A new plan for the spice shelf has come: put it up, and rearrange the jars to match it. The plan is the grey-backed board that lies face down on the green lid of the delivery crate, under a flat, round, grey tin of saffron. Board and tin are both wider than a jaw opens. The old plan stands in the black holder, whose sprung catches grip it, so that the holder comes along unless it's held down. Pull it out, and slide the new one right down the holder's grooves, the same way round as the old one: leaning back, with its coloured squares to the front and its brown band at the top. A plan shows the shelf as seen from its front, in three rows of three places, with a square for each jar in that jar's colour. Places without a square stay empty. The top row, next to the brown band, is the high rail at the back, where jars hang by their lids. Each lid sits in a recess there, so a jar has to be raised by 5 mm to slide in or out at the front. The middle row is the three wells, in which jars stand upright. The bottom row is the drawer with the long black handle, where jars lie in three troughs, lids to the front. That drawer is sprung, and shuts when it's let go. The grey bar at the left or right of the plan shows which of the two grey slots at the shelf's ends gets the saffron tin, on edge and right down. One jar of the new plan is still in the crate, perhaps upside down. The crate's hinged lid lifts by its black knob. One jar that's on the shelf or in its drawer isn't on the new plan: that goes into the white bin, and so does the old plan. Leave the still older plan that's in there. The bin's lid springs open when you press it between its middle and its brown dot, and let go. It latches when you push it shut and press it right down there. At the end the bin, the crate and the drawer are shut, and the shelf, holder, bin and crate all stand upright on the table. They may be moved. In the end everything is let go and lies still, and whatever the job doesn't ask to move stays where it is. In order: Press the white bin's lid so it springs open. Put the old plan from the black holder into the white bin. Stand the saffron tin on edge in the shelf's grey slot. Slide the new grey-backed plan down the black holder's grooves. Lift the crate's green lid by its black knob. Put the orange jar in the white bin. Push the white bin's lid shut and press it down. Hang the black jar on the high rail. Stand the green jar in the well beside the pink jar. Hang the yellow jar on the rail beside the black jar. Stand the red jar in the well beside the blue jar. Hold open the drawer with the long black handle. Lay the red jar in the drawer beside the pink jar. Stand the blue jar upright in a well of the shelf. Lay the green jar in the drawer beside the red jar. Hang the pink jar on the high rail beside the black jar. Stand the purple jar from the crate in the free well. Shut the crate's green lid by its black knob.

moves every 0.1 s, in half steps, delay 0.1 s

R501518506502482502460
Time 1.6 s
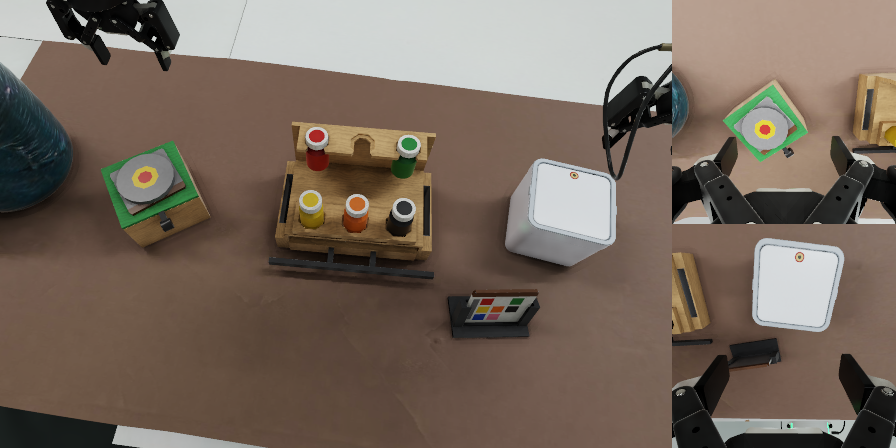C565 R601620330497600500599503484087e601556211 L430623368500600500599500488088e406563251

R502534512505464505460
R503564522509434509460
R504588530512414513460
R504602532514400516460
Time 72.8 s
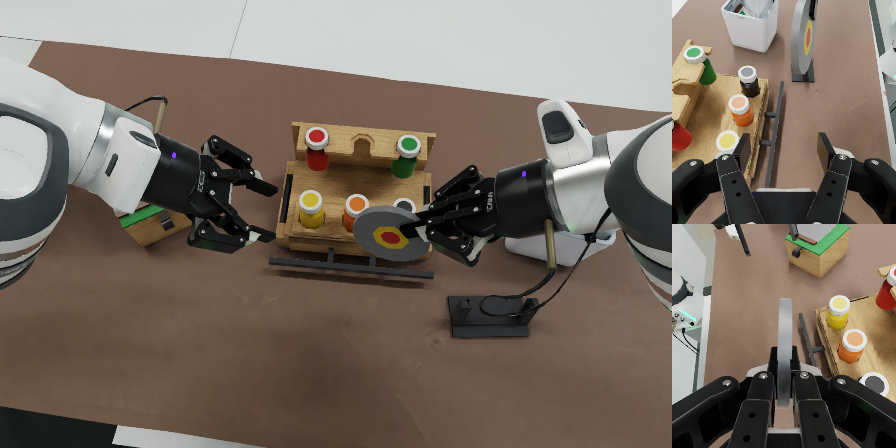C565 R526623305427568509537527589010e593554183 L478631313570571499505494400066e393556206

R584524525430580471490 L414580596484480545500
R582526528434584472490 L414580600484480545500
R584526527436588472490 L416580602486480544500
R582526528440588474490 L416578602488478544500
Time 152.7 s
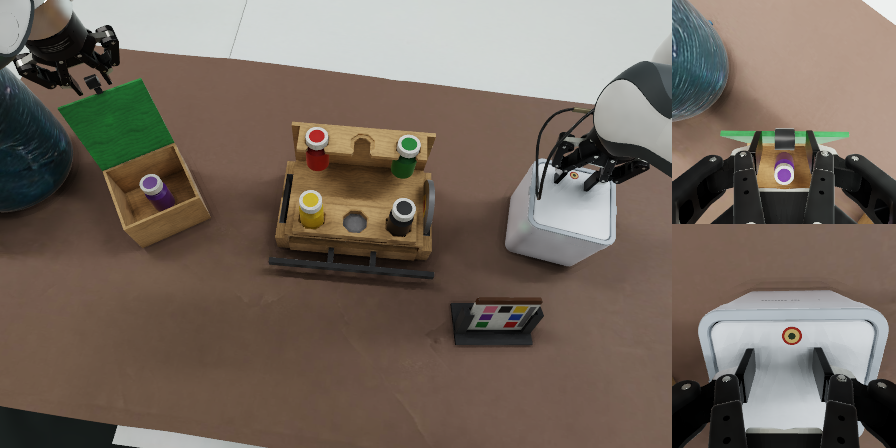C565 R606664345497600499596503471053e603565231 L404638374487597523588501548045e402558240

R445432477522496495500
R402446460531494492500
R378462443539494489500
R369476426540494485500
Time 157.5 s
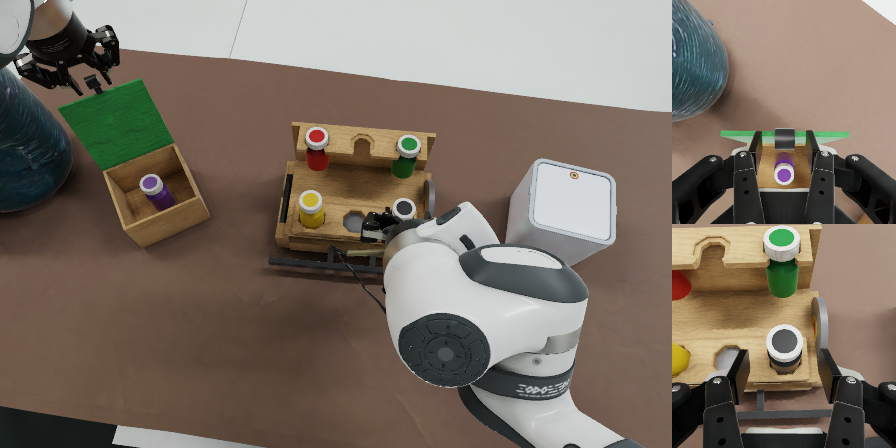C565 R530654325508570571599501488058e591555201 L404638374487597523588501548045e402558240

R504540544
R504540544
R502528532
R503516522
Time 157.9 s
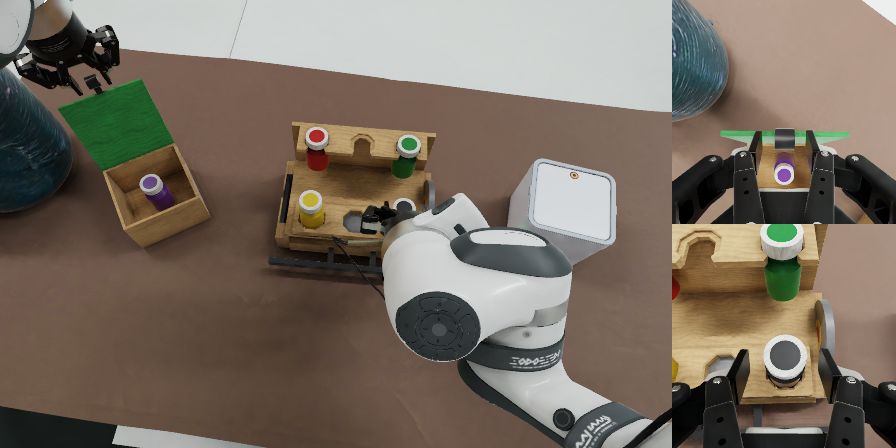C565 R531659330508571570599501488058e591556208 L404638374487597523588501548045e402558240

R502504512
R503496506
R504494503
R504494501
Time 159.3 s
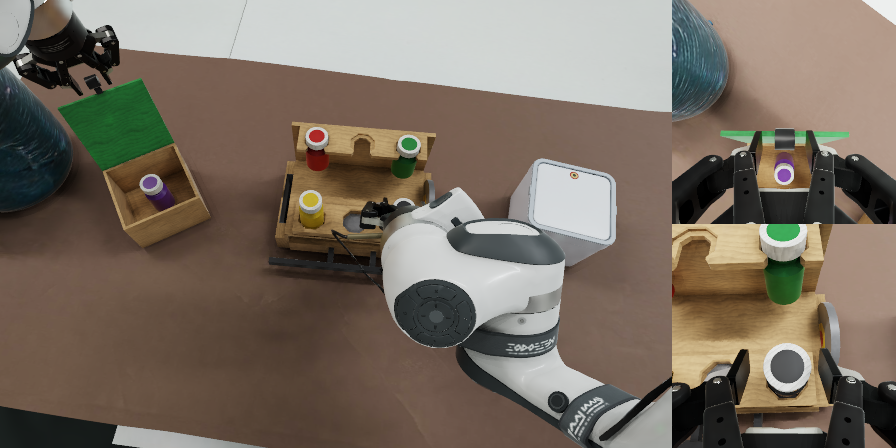C565 R531661332508571570599501488058e591557211 L404638374487597523588501548045e402558240

R504498497
R504498497
R504498497
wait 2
R502502498
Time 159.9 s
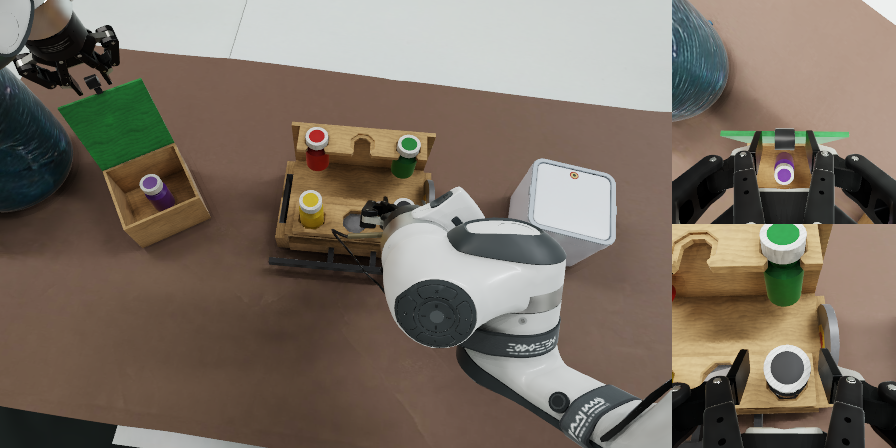C565 R531660332508571570599501488058e591557211 L404638374487597523588501548045e402558240

R502502498
R502502498
R502502498
R502502498500500498460
R502502498500500500460
R502502498500500500460
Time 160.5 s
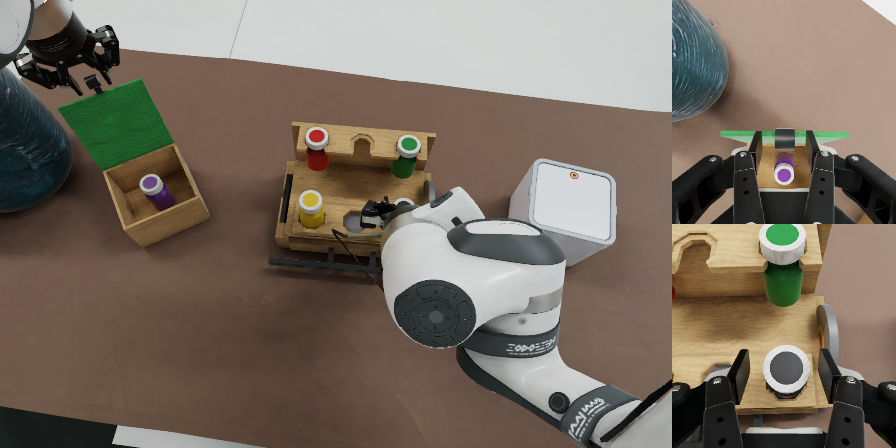C565 R531660332508571570599501488050e591557211 L404638374487597523588501548045e402558240

R502502498500500500460
R502502498500500500462
R502502498500500500462
R502502498500500500462
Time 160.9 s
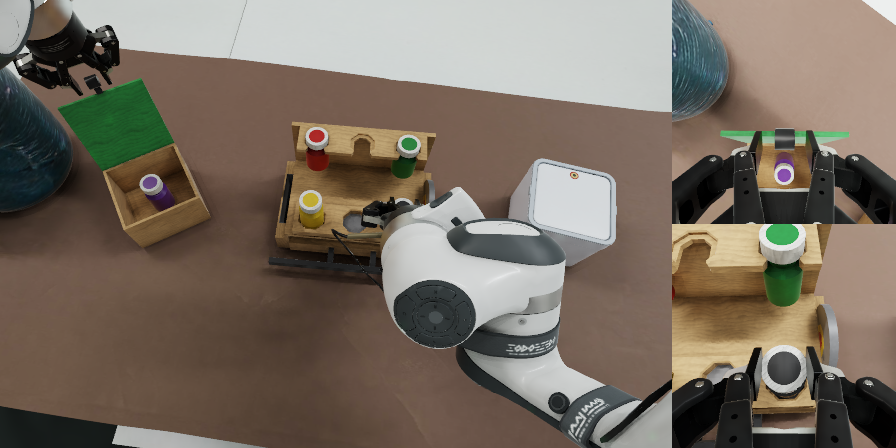C565 R531660332508571570599501488037e591557211 L404638374487597523588501548045e402558240

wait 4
R500484498
R500468500
R500436500
R500408500
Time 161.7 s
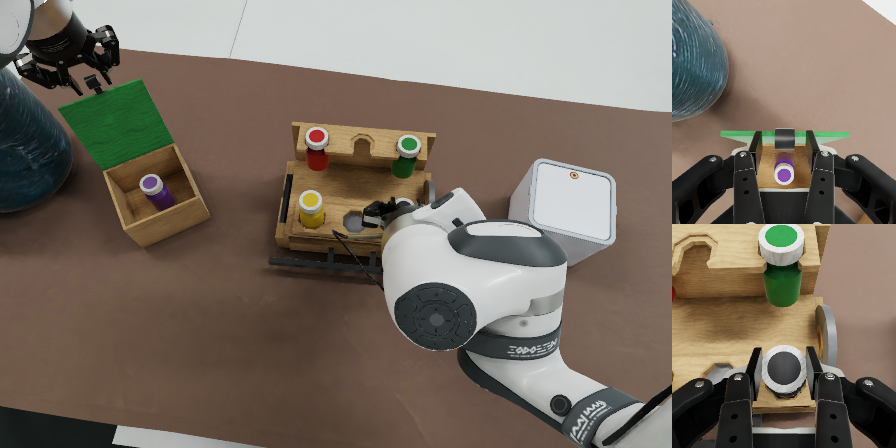C565 R531659332508570570599501488037e591557210 L404638374487597523588501548045e402558240

R470404520
R440412538
R409444558
R385476576494498501490
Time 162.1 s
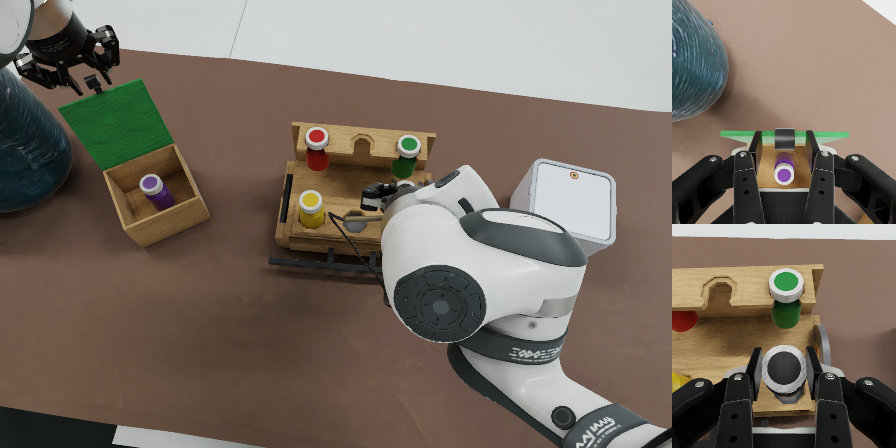C565 R529646334509569572599500487037e590556206 L404638374487597523588501548045e402558240

R391518579490498503490
R405550579488496504490
R435556577488496504490
R457544572492496501490
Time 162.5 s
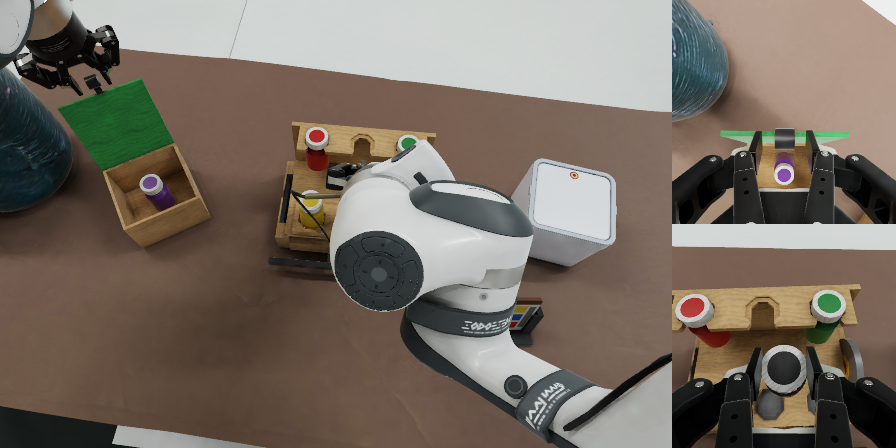C565 R517645340509569572599500487037e588559214 L404638374487597523588501548045e402558240

R471522558
R478508545
R482500533
R486498528
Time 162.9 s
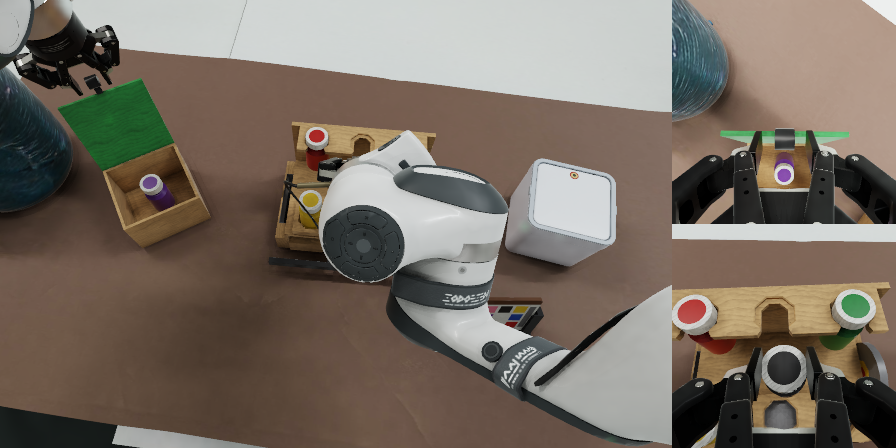C565 R515649345509571570599501487037e587562222 L404638374487597523588501548045e402558240

R485498526
R485500524
R485502522
R486506518
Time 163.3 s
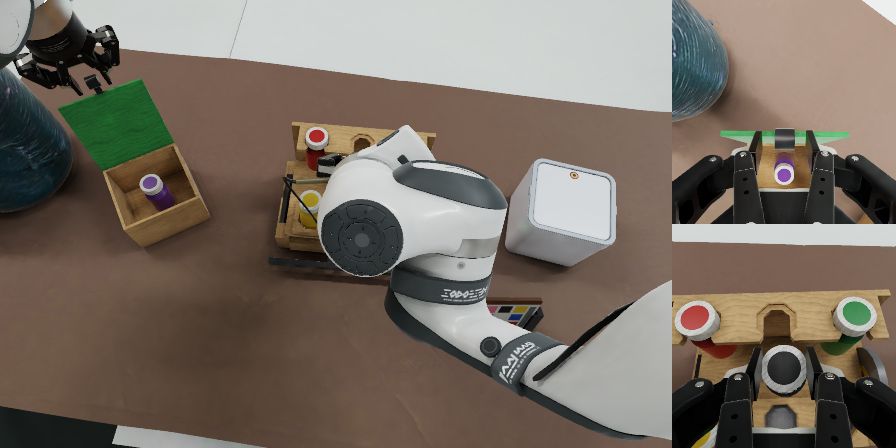C565 R514648347509571570599500488037e586562223 L404638374487597523588501548045e402558240

R489506509
R492502503
R498498498
R499496494
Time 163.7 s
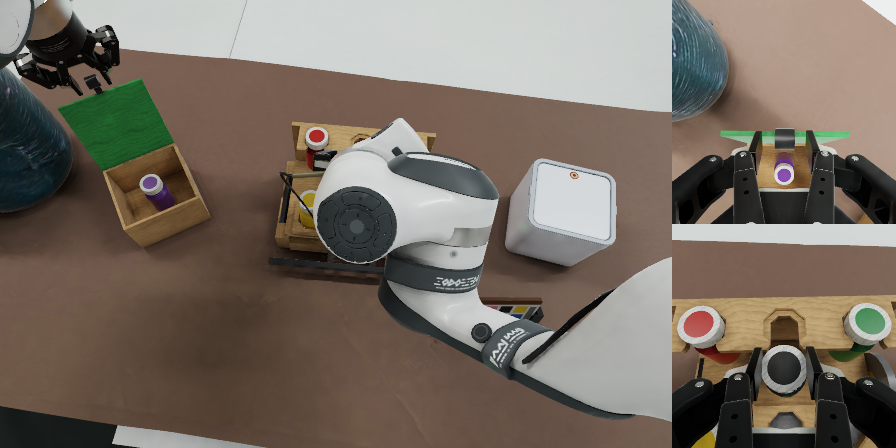C565 R513650349508571570599500489037e586564226 L404638374487597523588501548045e402558240

R501496494
R503496494
R505496495
R505496495
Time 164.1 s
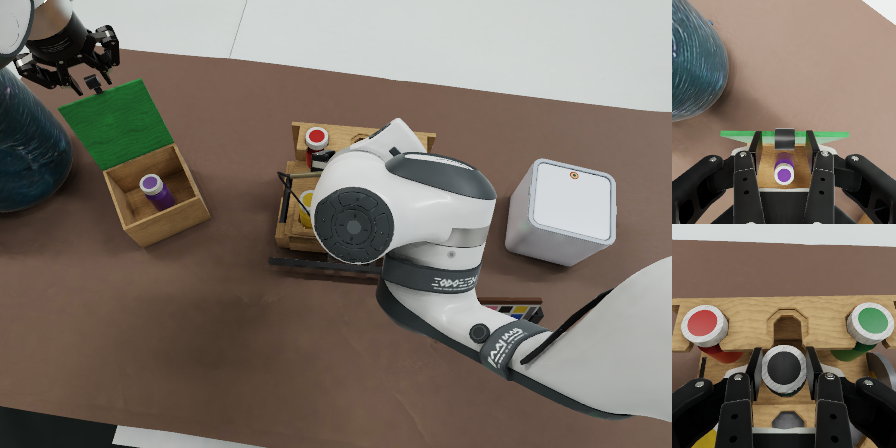C565 R512650349508571570599500489037e586564226 L404638374487597523588501548045e402558240

R505496495
R505496495
R505496495
R505496495
R505498495
R505500495
R505502495
R505502495
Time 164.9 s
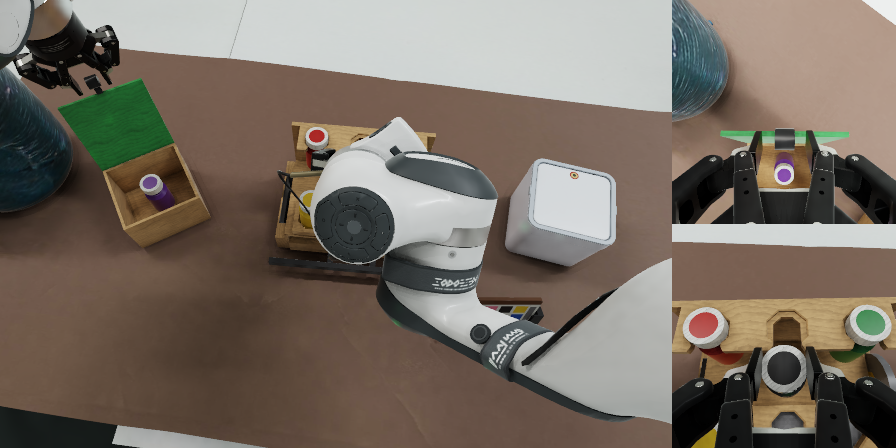C565 R512649349508571570599500489037e586564225 L404638374487597523588501548045e402558240

R505504495
R504502497
R504502497
hold
hold
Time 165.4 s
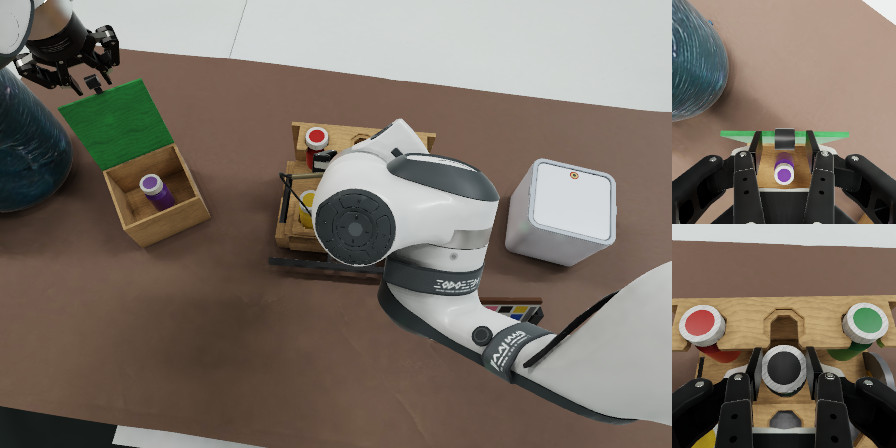C565 R513649348508571570599499489037e586563225 L404638374487597523588501548045e402558240

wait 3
R496500503
R495498507
R495498507
R495498507
R495498511
R496498517
R497498523
R495498527
R494500531
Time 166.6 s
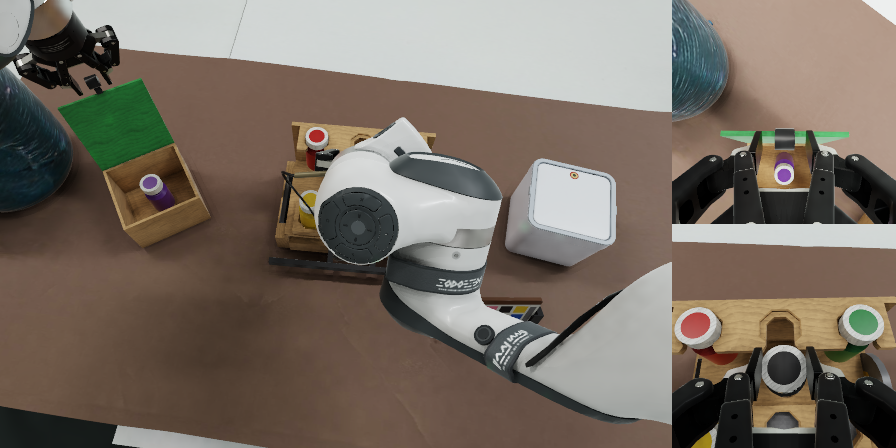C565 R514649349509571570599500488037e586563225 L404638374487597523588501548045e402558240

R490504534
R489508536
R489508542
R490508548
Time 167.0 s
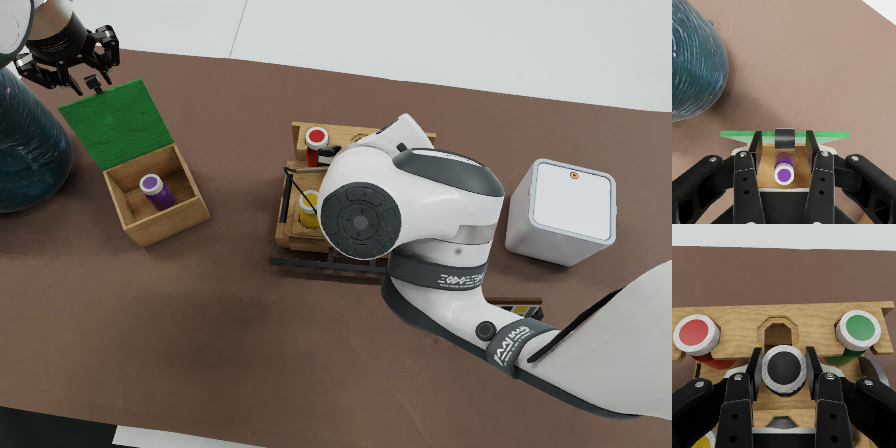C565 R515648350509571570599500487037e586563225 L404638374487597523588501548045e402558240

R491508552
R493506553
R493504555
R493504555
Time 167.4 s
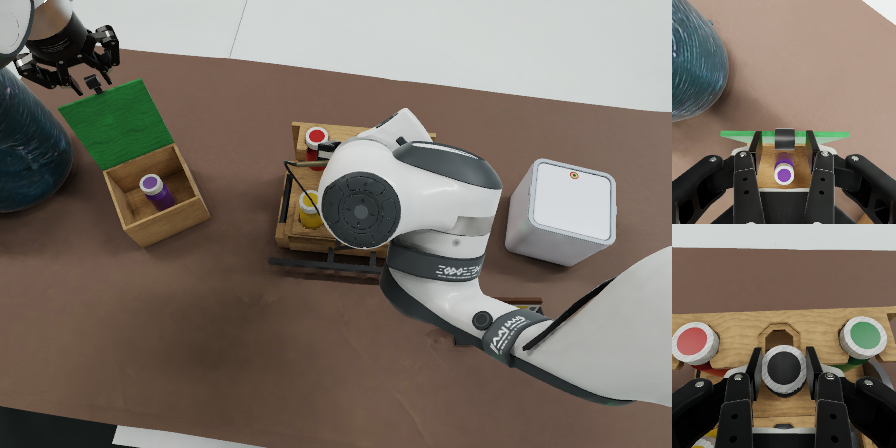C565 R514649353508571570599501487037e586565228 L404638374487597523588501548045e402558240

R495504555
R496504549
R498504543
R498508534
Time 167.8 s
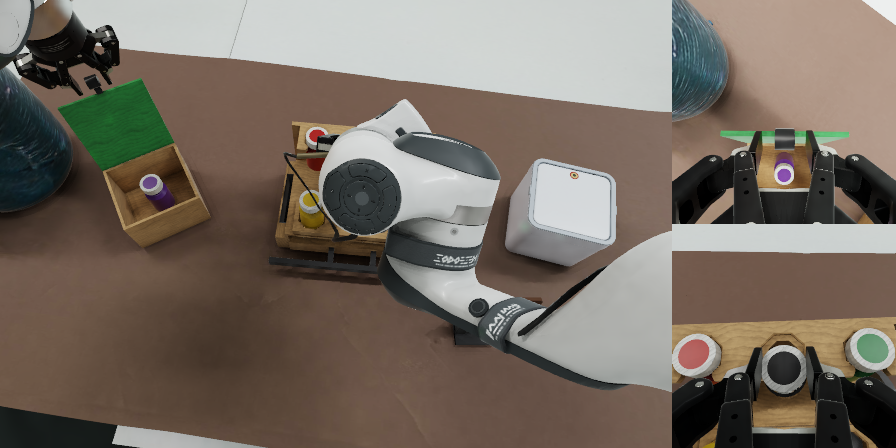C565 R514649356508571570599501488037e586566230 L404638374487597523588501548045e402558240

R498514529
R497514525
R496512519
R496510517
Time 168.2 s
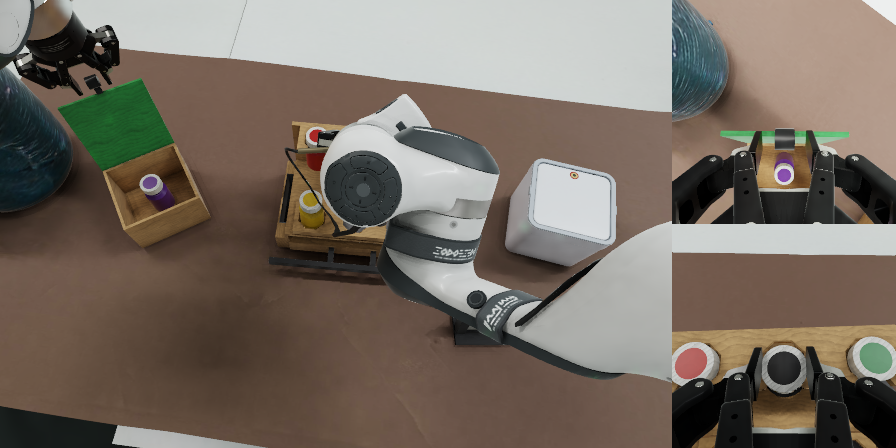C565 R514649358508571570599501488037e586567231 L404638374487597523588501548045e402558240

R496508517
R496508515
R496508515
R496508515
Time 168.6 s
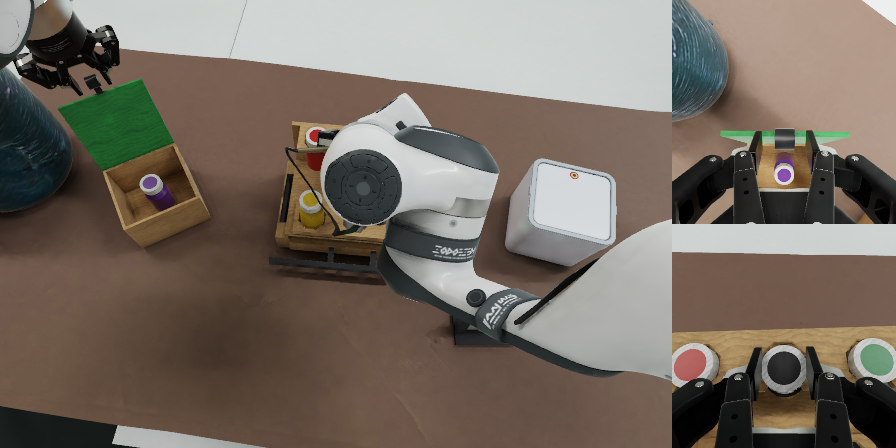C565 R514650358508571570599501488037e586567232 L404638374487597523588501548045e402558240

R495508511
R495506507
R494502501
R496502499
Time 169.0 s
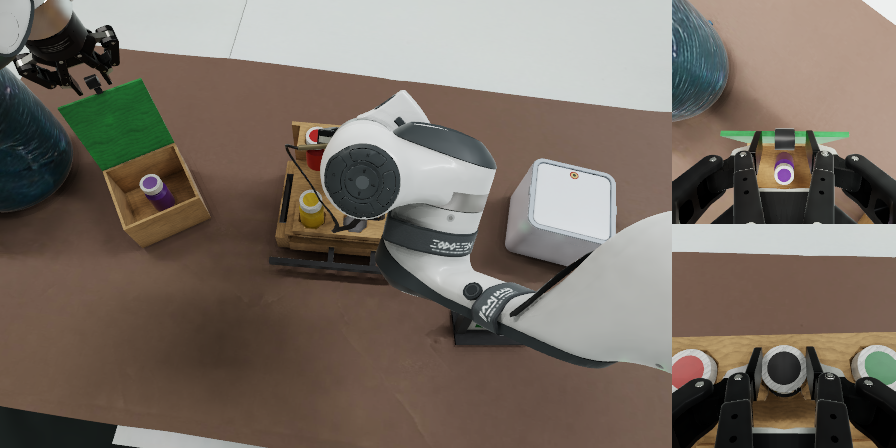C565 R514650360508571569599500488037e585568233 L404638374487597523588501548045e402558240

hold
hold
hold
hold
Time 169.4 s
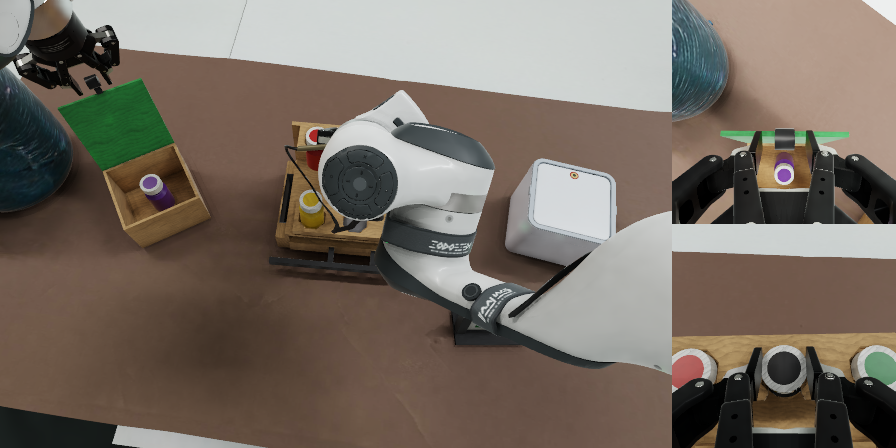C565 R514650360508571570599500489037e585568233 L404638374487597523588501548045e402558240

R496502499501500504521
R496502499501500504521
R496502499501502504521
R498500500501502504516
